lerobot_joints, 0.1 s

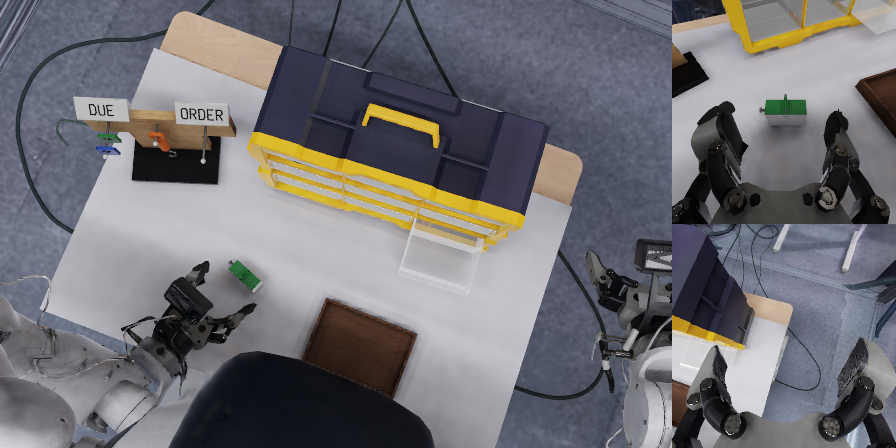R joints -96 -46 102 -118 -42 -4 49, 459 -337 321, 80 23 -56, 28 -96 0, 120. L joints 62 -49 25 -83 2 37 67, 234 191 65, 88 -32 -35, -34 -94 -1, 88. Camera 204 -8 1376, 14 5 -99, 36 -93 0
{"right_j1.pos": -96.2, "right_j2.pos": -45.6, "right_j3.pos": 102.5, "right_j4.pos": -118.5, "right_j5.pos": -42.4, "right_j6.pos": -4.2, "right_j7.pos": 48.5, "right_grip.pos": 100, "left_j1.pos": 61.7, "left_j2.pos": -48.6, "left_j3.pos": 25.1, "left_j4.pos": -82.7, "left_j5.pos": 2.3, "left_j6.pos": 36.9, "left_j7.pos": 66.8, "left_grip.pos": 73}

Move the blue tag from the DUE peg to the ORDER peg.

{"right_j1.pos": -96.2, "right_j2.pos": -45.6, "right_j3.pos": 102.5, "right_j4.pos": -118.5, "right_j5.pos": -42.4, "right_j6.pos": -4.2, "right_j7.pos": 48.5, "right_grip.pos": 100, "left_j1.pos": 59.6, "left_j2.pos": -43.9, "left_j3.pos": 25.7, "left_j4.pos": -92.8, "left_j5.pos": 3.7, "left_j6.pos": 41.7, "left_j7.pos": 68.2, "left_grip.pos": 79}
